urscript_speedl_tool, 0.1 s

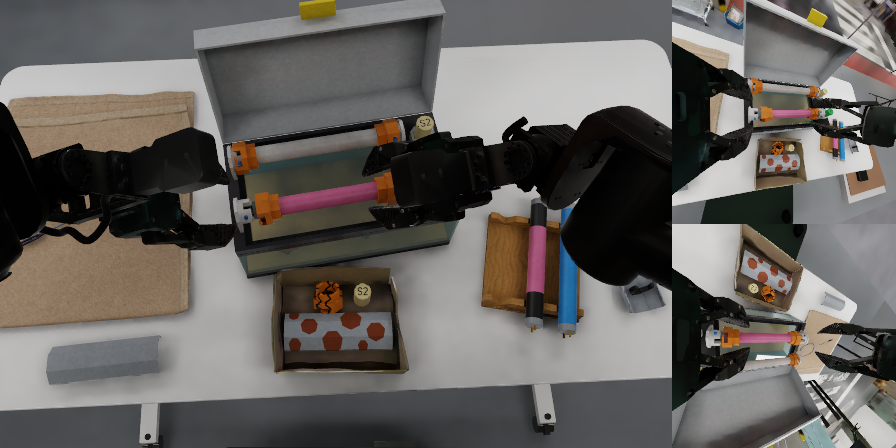R 41 657 343, -61 75 25, -17 -43 89, 41. L -139 634 313, 44 83 33, 18 28 -94, 51. Camera 824, -1 91 41, 100 1 0

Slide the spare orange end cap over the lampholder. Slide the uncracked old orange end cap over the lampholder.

speedl(in_tool([-0.047, 0.023, -0.029, 0.59, -0.04, 0.43]), a=5) # right
rq_move(131) # right
speedl(in_tool([0.023, 0.016, 0.048, 0.00, 0.00, 0.00]), a=5) # left
rq_move(114) # left
